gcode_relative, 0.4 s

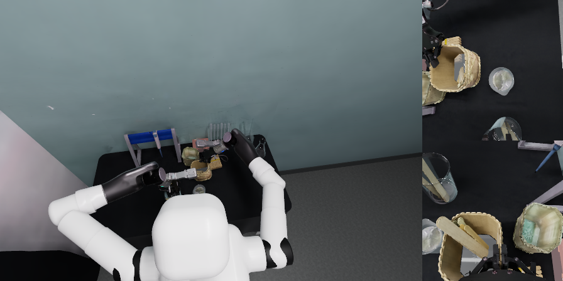R 563 -7 169, 1 69 -73, 99 8 9, 3. L 388 119 211, 26 -28 -92, -96 -12 -24, 26. Camera -111 -24 1213, 62 -4 -79, -8 -100 -1

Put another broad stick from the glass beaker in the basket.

T1 G91 G1 X0.0 Y0.0 Z0.0 A0.0 B0.0 C0.0 S0.0
T2 G91 G1 X-23.9 Y21.0 Z-9.0 A5.7 B1.5 C1.4 S26.5
